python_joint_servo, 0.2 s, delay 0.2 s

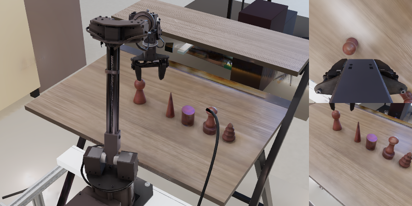R joints 21 13 6 2 69 -22, 327 122 99, 1 2 -100, 66 -75 -1, 49. Camera -452 -395 680, 68 44 -59, 54 -84 0
arm.servo_j([0.363, 0.223, 0.108, 0.039, 1.206, -0.376])
arm.gripper.move(0.049)

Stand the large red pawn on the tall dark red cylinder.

arm.servo_j([0.431, 0.268, 0.049, 0.035, 1.228, -0.331])
arm.gripper.move(0.050)
